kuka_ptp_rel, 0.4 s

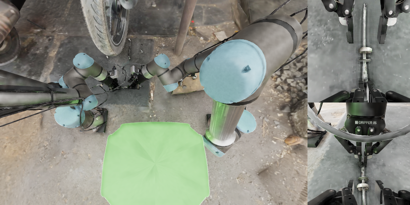R joints 130 -62 123 -180 -54 134, 253 183 68, -8 70 -71, 99 11 0, 42. L joints 40 -103 161 -160 -99 212, 243 268 35, 2 -26 -97, -99 -11 1, 9. Camera -103 1 769, 31 2 -95, 3 -100 -1

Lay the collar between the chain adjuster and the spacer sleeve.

R: PTP_REL {A1 0.34, A2 1.31, A3 -0.30, A4 -1.20, A5 -0.16, A6 0.35}
R: GRIP(41.5)
L: GRIP(0.0)
